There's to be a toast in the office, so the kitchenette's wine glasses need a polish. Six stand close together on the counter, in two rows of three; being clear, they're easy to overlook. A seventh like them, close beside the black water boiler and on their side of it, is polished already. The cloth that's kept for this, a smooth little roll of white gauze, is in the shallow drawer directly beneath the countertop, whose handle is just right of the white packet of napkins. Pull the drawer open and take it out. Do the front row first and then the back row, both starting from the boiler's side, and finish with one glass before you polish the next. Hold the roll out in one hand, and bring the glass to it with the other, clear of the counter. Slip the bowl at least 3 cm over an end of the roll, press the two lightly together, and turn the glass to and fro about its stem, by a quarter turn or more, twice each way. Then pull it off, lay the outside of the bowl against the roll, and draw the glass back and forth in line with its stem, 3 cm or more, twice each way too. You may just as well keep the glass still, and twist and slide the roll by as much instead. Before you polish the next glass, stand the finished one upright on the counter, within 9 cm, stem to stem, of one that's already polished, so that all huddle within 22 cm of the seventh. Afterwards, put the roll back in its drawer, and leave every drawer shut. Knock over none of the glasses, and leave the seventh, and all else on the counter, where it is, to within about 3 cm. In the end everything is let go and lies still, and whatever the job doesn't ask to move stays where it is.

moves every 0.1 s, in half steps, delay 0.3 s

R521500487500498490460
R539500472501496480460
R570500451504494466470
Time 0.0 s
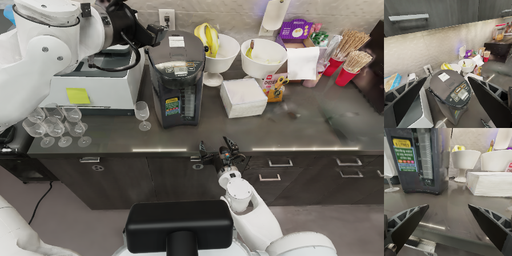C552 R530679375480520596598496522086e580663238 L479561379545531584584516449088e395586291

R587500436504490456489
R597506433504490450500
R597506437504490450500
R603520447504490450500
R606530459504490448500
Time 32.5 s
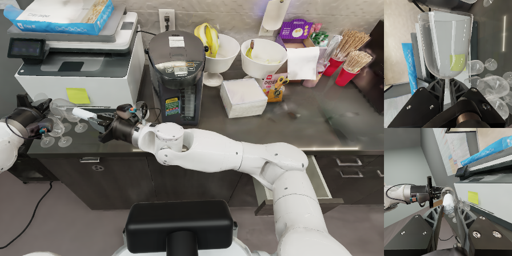C552 R428624356409506541541531586014e567626314 L389628375507533594493594468007e379600235

L500494502
L500494502
L500496500
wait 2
R500502500482502509490 L508496496
R500502500463502518490 L518496491
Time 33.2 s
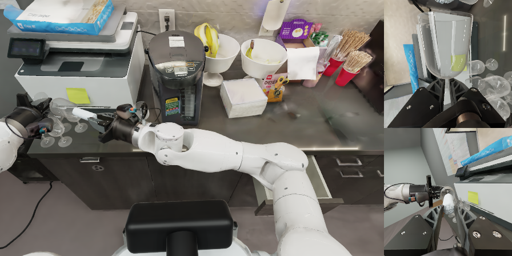C552 R428624356409506541541531586014e567627314 L390627375507532594493595468007e379600235

R500500500437504529490 L533496484
R500498502418506538490 L539498478
R500496502412508542490 L541496472
R502500504410508540490 L538494468
R502498504435506529490 L523496473
R502498504459504520490 L511498478
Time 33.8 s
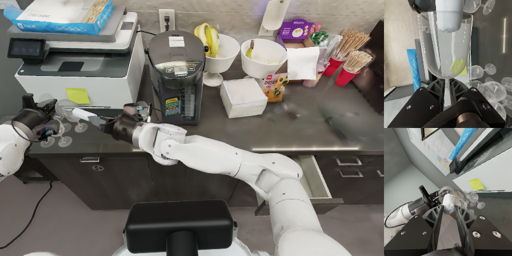C552 R428624356409506540530577556014e565635310 L397626372507532595493595469007e379600232

R502500504520500493490 L503500488
R502502506574496467490 L500502496
R500502502598494455490
R500502500606494453490
R500504498608492451490
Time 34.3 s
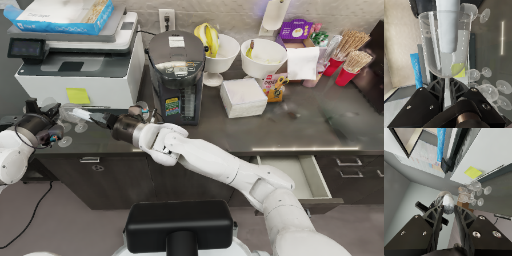C552 R428624356409506541522591536014e563641307 L401625367507532595493595469007e380600228

R498506498607492449490
R498504498609492449490
R500504498609492449490
R500506498600494453490 L500500498
R500506498592494456490
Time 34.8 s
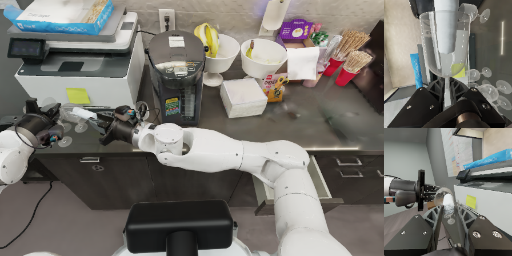C552 R428623356409505541541505591014e567623315 L401625367507532595493595469007e380600228

R498506498512498493490
R500504500435504529490
R500502500402506545490
R500498502394506549490
R500498502392508549490
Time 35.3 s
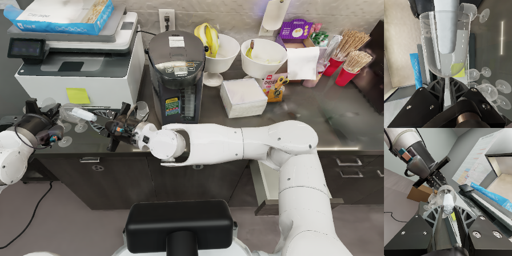C552 R428624356409506541533451581014e567611319 L401625367507532594493595468007e380600227

R502496504392508549490
R500496502391508551490
R502496506391510551490
R502500504398510545490
R502498506406508542490
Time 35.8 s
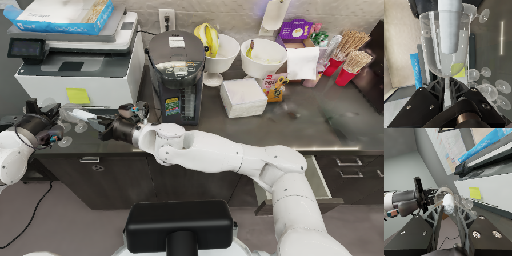C552 R428624355409507540537554576014e566630313 L401625367507532594493595468007e380600227

R502498504486502507490
R502500506565498473490
R500500502598494457490
R500502498606492451490
R500504498609492449490
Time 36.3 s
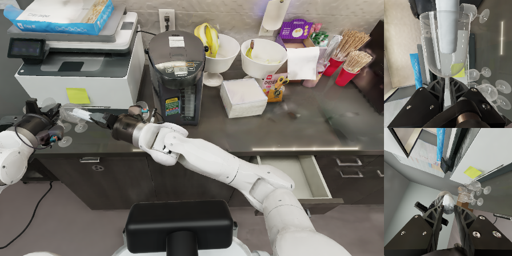C552 R428624356409506541522591536014e562641307 L401625367507532594493595468007e380600227

R498504498606492451490
R498504498606492451490
R500506498609492449490
R500506498600492453490 L500500498
R500506498594494456490
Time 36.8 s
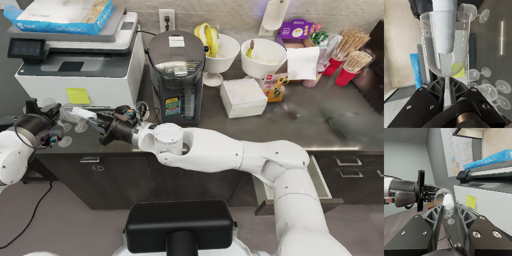C552 R428623356409505541542506591014e567623315 L401625367507532594493595468007e380600227

R500506500512500493490
R498506498433504527490
R500502498402506545490
R500498500394506549490
R500498502392506549490
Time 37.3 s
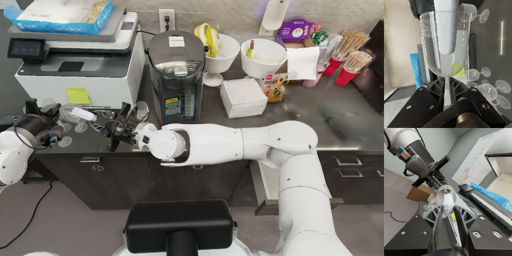C552 R428624356409506541533451581014e567611319 L401625366507532594493595468007e380600227

R502496504391508551490
R502496504391510551490
R502498504392510549490
R500498504400508545490
R502498504406508544490
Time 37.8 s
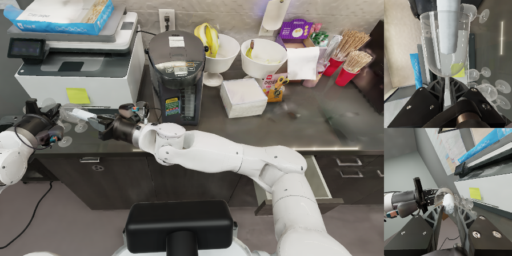C552 R428624356409507540537554575014e566630312 L401625366507532594493595468007e380600227

R502500506447506526490
R502500504488502507490
hold
hold
hold
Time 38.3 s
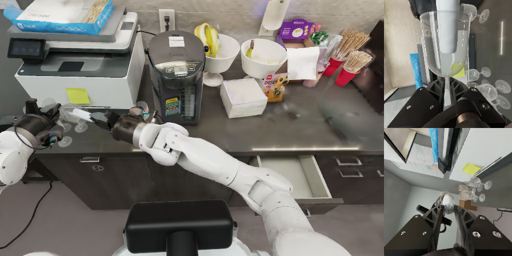C552 R428624356409506540514598517014e561644305 L401625366507532594493595468007e380600227

R500500502520500491490 L497504512500508498494
R500500502543498480490 L495508524500516496494
R500502500572494467490 L470510533500510498494
R500502500590494458490 L450512534
R498504498586494460490 L445506521
R498502494578494464490 L446502507
R498504496557496473490 L457492482
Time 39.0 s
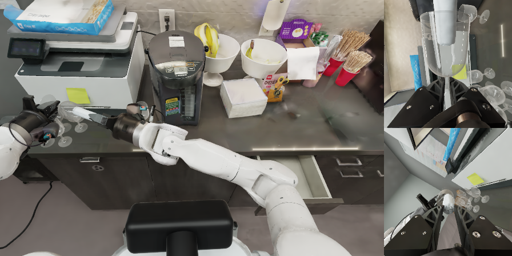C552 R428624357409506541529579553014e564638308 L397625371514531594492595470007e380600230

R498502496537496482490 L468484460
R498504496516496491490 L500484454
L532486457
L533494488
L515504515
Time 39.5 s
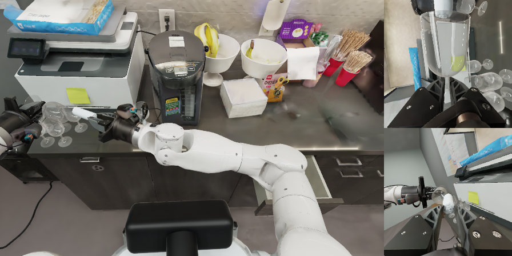C552 R428624356409506541541532586014e567628314 L388625368514532594492595469007e380600228

L513504515
L516504501
L531500487
L543500480
L541500480
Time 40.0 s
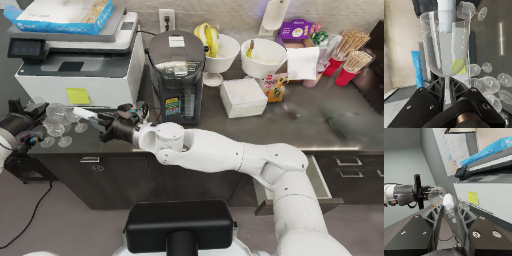C552 R428624357409506541541531586014e567627314 L393624366513531594492595470007e381600225

L531500485
L506500496
L490502508
L469504519
L459506524
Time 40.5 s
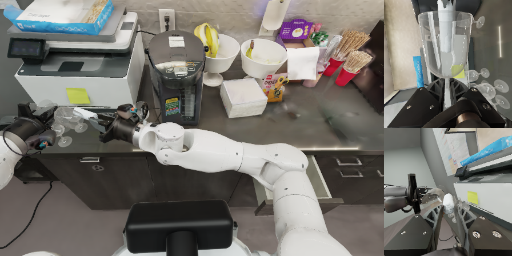C552 R428624357409506541541531586014e567627314 L400623362514531594492595470007e382600223

L463504520
L473504515
L498502506
L514500497
L537498486
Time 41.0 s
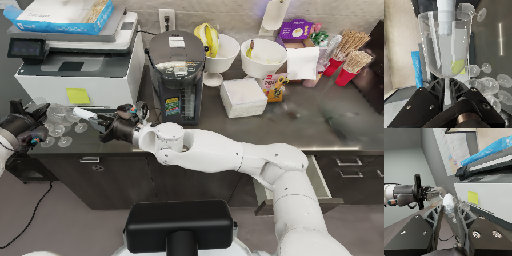C552 R428624356409506541541531586014e567627314 L393624366514532594492595469007e381600225

L545498478
L541498480
L529500483
L506502496
L490504508
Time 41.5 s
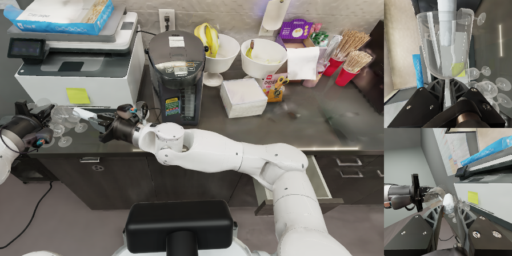C552 R428624356409506541540531586014e567627314 L399623364513531594492595470007e382600224

L469504519
L459506526
L463504522
L475504515
L484498495
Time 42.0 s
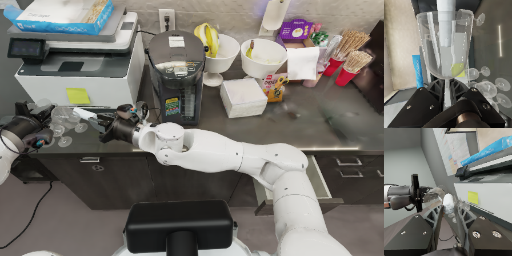C552 R428624356409506541540531586014e567627314 L397624364514531594492595469007e382599224

L485492477
L487494481
L494496494
hold
hold
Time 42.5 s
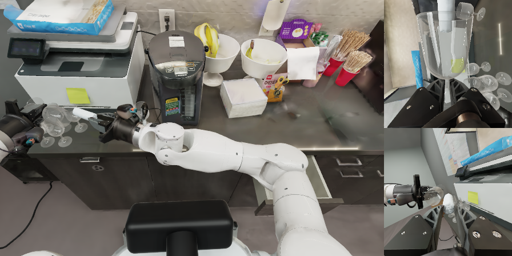C552 R428624356409506541540531586014e567627314 L391623364514532594492595469007e382599224

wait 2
L485498487497496488494
L467498476493492474494
L481530487482486457494
L510564500473484445494
L538586510469488438494
L541594512467488438494
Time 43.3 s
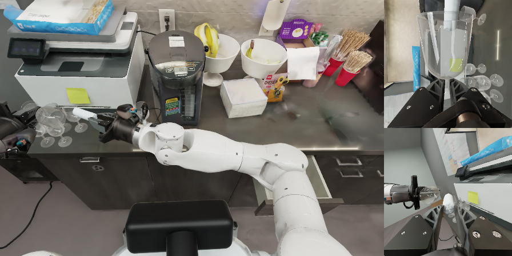C552 R428624356409506541540531586014e567627314 L388624361515534593507593465007e382599222

L549596516469486438494
L559596521473482439494
L581594532481476443494
L598588541486472447494
L614584541492474452494
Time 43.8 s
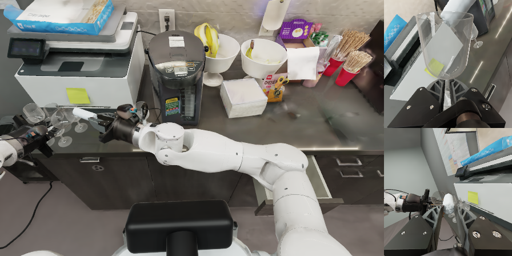C552 R428624356409506541540531586014e567627314 L397644364526545585560562449007e380600231

L618580544496472458494
L624578544496470458494
L630578544498472458494
L614570553498478466494
L595562563497484474494
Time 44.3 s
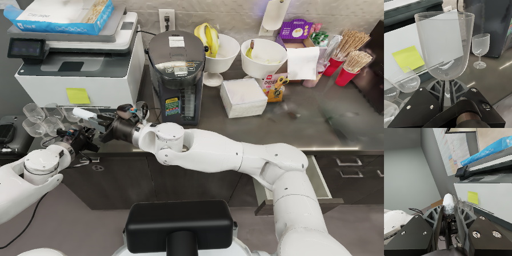C552 R428624356409506541540531586014e567627314 L418662376519538590593523471007e379602252

L560536577499492486494
L540522580
L515516561
L512520537
L505524514
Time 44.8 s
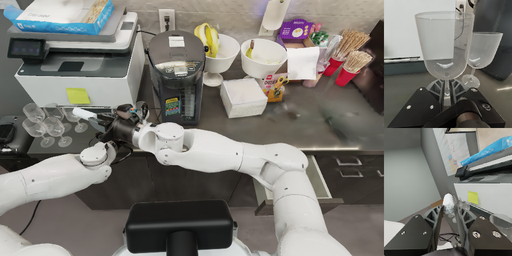C552 R428624356409506541540531586014e567627314 L439675391512536593599499487007e387609280

L504518506
L502510502
L502506500
hold
hold
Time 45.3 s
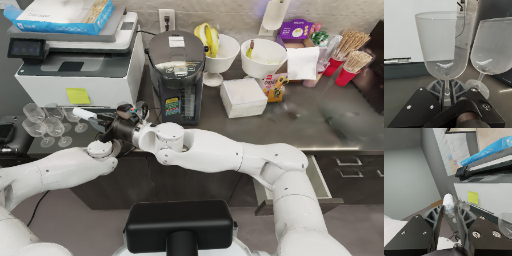C552 R428624356409506541540531586014e567627314 L440679398512536593599500487007e392612286

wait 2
L502502500500498500530
L502502498500498500530
L496484454500500500522
L486466411500500500505
L447466403500496498500
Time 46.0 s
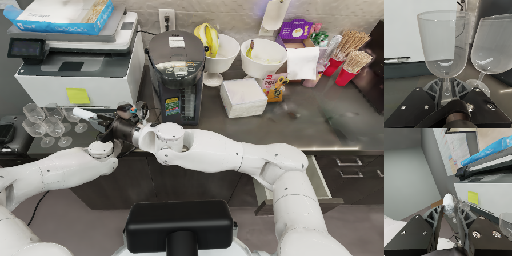C552 R428624356409506541540531586014e567627314 L440680398512536593599500488022e391612285

L414474416500494500500
L387488437500490500500
L376496452500488500500
L370498458502488502500
L370500458502488502500
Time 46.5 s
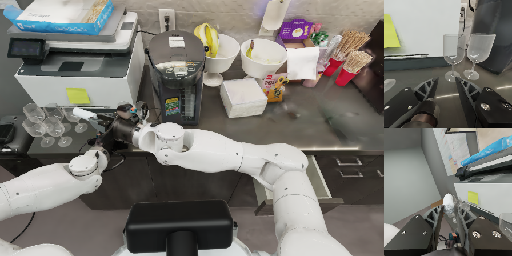C552 R428624356409506541540531586014e567627314 L433674381512535593599499487035e383608271

L366504458500488502500
L366504456500488502500
L368502456500488502500
L372502456500488500500
L399502467500490500500
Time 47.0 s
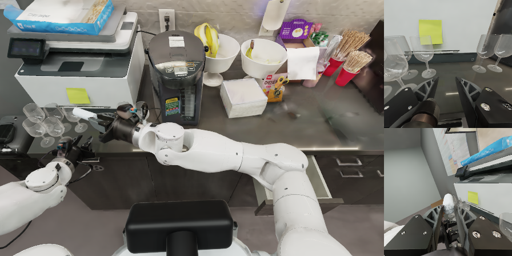C552 R428624356409506541540531586014e567627314 L402673370505534594600499494035e378602250

L427504477500492502500
L467502488
L484502493
L496500498
L496500498
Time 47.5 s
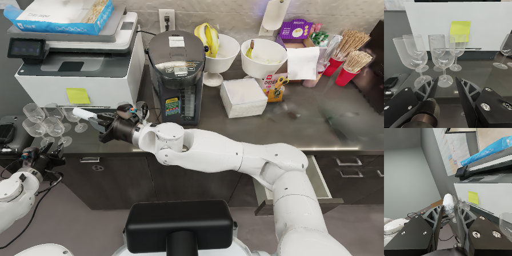C552 R428624356409506541540531586014e567627314 L379673362500534594600499500035e378600241

L496500498
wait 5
L499506518
L500514536
L501520558
L503524568
L505520560
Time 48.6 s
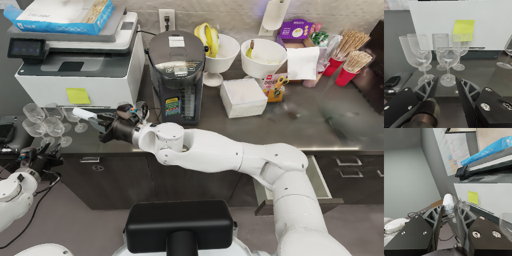C552 R428624356409506541540531586014e567627314 L377674363498534594600499502035e378600242

L508518546
L505510524
L504504510
hold
hold
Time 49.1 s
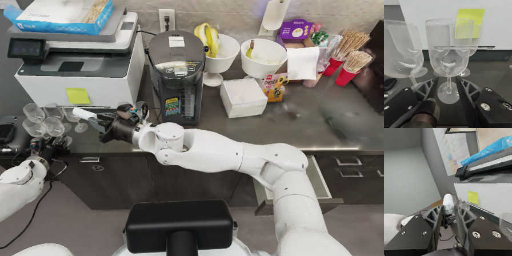C552 R428624356409506541540531586014e567627314 L377679376498534594600499502035e379604255

hold
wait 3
L500498500500500500465
L500498500500500500465
L500500500500500500478
L500500500500500500494
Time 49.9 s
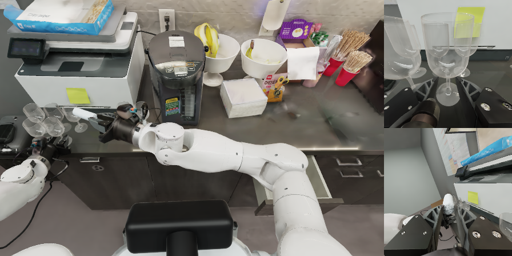C552 R428624356409506541540531586014e567627314 L377679377499534594600500502029e379604256

L500500500500500500494
L500500500500500500494
L500482500
L500466498
L498418494501504512494
L499382488503508522494
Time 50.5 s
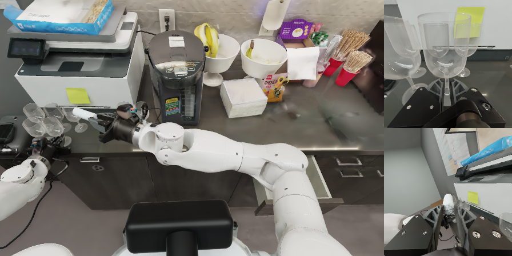C552 R428624356409506541540531586014e567627314 L377679377499534594600500502007e379604256

L498368490508514538494
L500380492508518552494
L506406498505522558494
L510422502505524560494
L512440503505524560494
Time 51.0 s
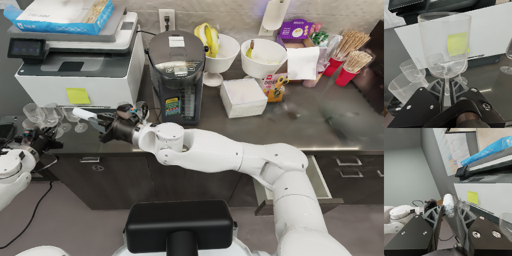C552 R428624356409506541540531586014e567627314 L379659374500534594597522492007e378600243

L514446505505524560494
L514452505505524562494
L514450507505524560494
L514454505503522560494
L512454505505524562494
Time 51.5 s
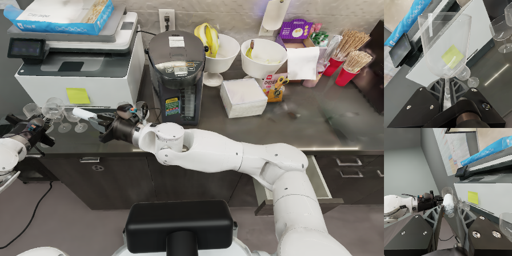C552 R428624356409506541540531586014e567627314 L382643375503532595565571474007e378599237

L518452503505524560494
L520454501503524560494
L524458497502516540494
L522464493503508520494
L514478495504504510494
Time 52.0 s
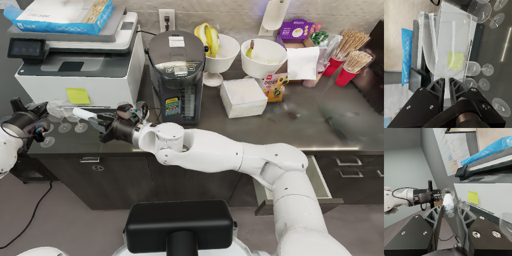C552 R428624356409506541540531586014e567627314 L386632376506532595509594468007e379598236

L504488498
L498494500
L498496500
L498496500
hold
